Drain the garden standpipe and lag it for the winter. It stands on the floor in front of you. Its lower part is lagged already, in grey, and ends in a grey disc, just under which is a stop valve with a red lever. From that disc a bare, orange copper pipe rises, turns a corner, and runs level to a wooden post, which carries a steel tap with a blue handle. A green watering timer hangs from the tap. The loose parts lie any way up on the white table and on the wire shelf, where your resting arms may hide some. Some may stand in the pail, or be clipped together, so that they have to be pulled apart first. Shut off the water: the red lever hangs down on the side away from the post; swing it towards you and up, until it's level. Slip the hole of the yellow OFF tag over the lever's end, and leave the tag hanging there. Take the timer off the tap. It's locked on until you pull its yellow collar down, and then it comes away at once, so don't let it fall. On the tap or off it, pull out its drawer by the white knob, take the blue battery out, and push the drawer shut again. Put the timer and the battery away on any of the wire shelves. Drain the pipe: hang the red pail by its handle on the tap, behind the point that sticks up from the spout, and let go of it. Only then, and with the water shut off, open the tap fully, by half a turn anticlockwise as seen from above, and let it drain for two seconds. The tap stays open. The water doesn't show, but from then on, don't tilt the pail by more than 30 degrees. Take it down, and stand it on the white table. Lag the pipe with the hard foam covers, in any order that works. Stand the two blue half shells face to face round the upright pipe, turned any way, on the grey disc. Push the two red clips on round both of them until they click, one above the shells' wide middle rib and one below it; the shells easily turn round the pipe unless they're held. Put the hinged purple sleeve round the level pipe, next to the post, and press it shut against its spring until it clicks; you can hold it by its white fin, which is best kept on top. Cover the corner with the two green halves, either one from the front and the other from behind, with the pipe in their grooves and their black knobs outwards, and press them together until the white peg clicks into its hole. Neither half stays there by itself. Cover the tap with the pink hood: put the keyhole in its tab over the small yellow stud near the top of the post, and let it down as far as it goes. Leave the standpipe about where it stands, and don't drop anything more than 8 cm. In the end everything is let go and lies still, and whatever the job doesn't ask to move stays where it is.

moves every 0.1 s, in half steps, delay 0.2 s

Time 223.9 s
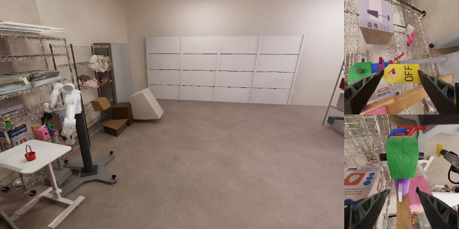C520 R083737788496585447598492481066e099633883 L123778791431547555538589473083e212695712

L494526534492516505490
L493526536493514506490
L497516520497508501490
L496512516497506501490
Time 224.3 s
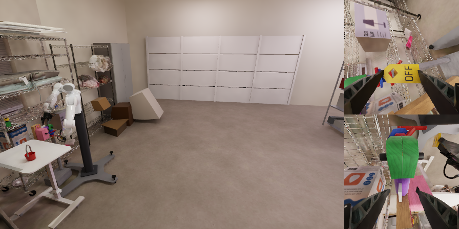C520 R083737788496585447598492481066e099633883 L122782798434547559532588466083e208700716

L496514518495506502490
L497514520495508502490
L496512516497506501490
L497512514497504501490
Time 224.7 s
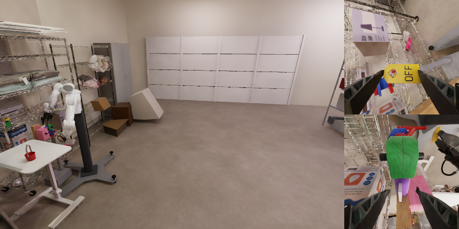C520 R083737788496585447598492481066e099633883 L122784801437547561529588462083e205702718

L499510515497506501490
L499510515497506501490
L498510512497504503490
L499508508
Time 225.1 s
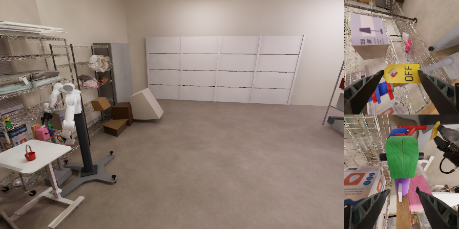C520 R083737788496585447598492481066e099633883 L121786804438548563527588460083e203704719

L499504502
hold
hold
hold
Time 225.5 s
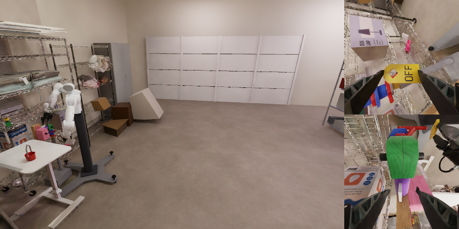C520 R083737788496585447598492481066e099633883 L121787804439548563526587459083e202704720

L490508503
L481514506502502501490
L478516507
L478518503
L478516503
L474516501500502500490
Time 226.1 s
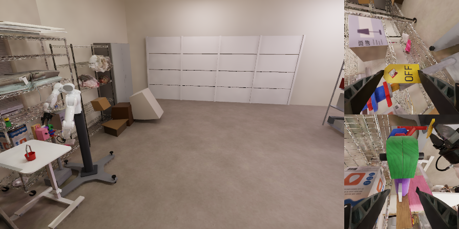C520 R083737788496585447598492481066e099633883 L117790806439547564525588459083e199707723

L476512502502502507490
L478510503503500516490
L484512503503498520490
L480506501506498525490
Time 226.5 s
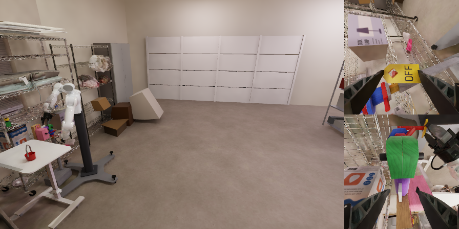C520 R083737788496585447598492481066e099633883 L113793806438543565520590460083e196709727

L476500502507498528490
L473496503505498527490
L466492505506498525490
L464488506506496524490
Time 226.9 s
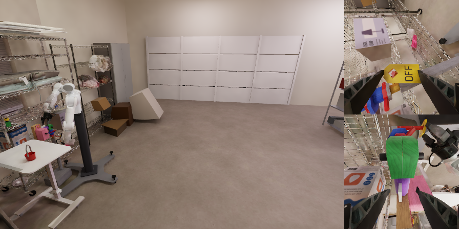C520 R083737788496585447598492481066e099633883 L113795807433531567506593463083e194712733

L464484506504496518490
L459478506503496510490
L455474507504496508490
L452470508505496508490
